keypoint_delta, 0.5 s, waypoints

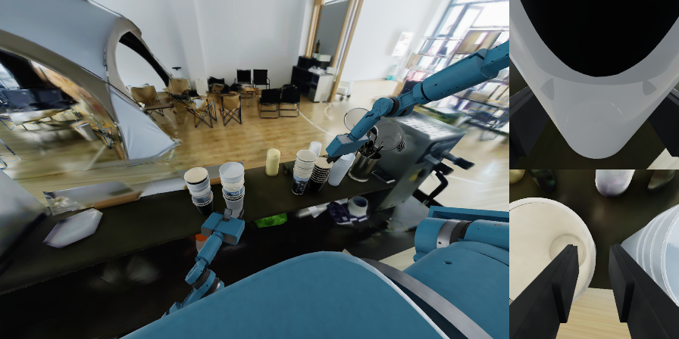R 367 461 626, -14 94 31, 94 3 34, 23. L -83 609 448, 29 25 92, 96 -1 -29, 63. Base. Head -23 40. Camera 645, 0 64 77, 100 -1 0

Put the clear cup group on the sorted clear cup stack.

R499465500496500497505501501 L500500500496500501504500499 B500500500
